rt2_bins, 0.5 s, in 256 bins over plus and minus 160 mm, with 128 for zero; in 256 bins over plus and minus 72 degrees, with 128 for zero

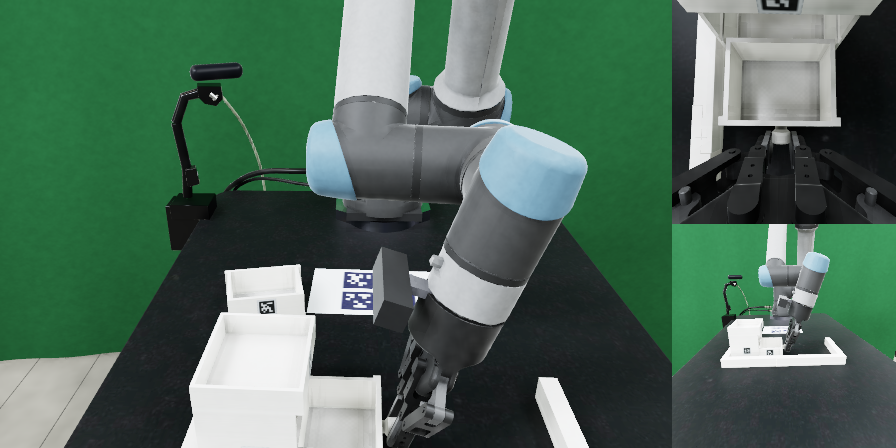R 569 -7 34, -2 -31 -95, -100 3 1, 18. Camera 988 -61 444, -91 -2 -42, -3 100 0

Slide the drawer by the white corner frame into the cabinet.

0 127 113 128 128 128 128 255
